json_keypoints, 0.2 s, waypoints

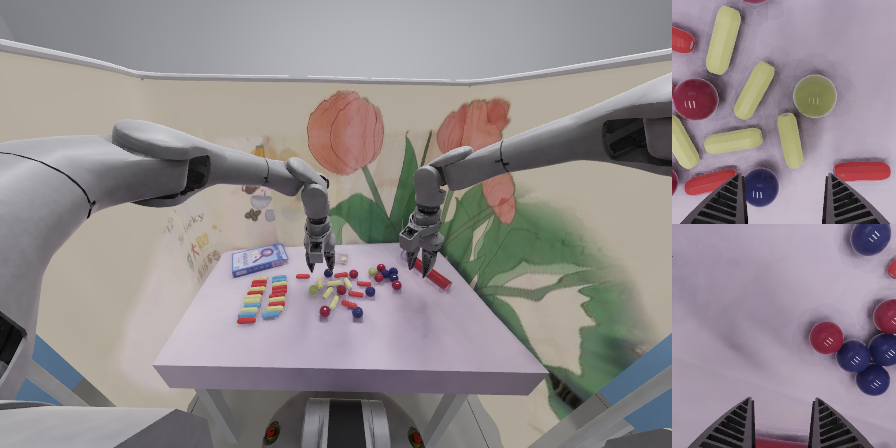R 432 -243 104, 10 -12 -99, 78 63 0, 43. L 469 92 64, 21 0 -98, 0 100 0, 59. Base. Camera -122 25 579, 88 2 -48, 3 -100 1
{"right": {"points": [420.0, -228.6, 222.3, 407.6, -262.4, 103.6, 456.3, -222.8, 103.9]}, "left": {"points": [443.3, 92.2, 181.4, 468.7, 131.6, 64.0, 469.0, 52.2, 64.2]}, "base": [0.0, 0.0, 0.000]}

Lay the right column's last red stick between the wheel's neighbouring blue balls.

{"right": {"points": [420.0, -228.5, 222.2, 407.6, -262.1, 103.5, 456.1, -222.5, 103.8]}, "left": {"points": [453.7, 137.8, 182.6, 475.6, 177.8, 64.7, 478.1, 98.3, 64.9]}, "base": [-0.1, 0.1, 0.000]}
